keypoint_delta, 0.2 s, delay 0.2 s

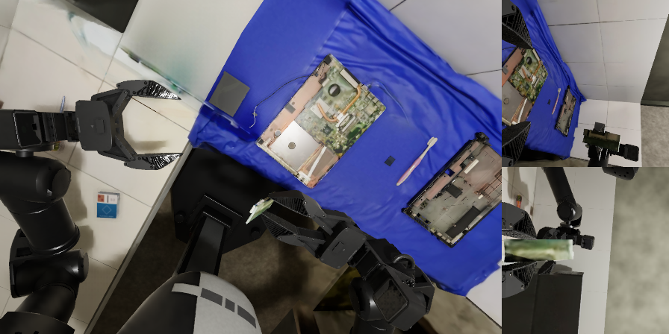R 33 343 -157, -87 -6 49, 49 -8 87, 28. L -116 408 -33, 99 16 -4, -3 -3 -100, 92. Camera 709, 0 97 -25, 100 0 0

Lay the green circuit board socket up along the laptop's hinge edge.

R500500500514498524486502476 L602471467428434412521412388
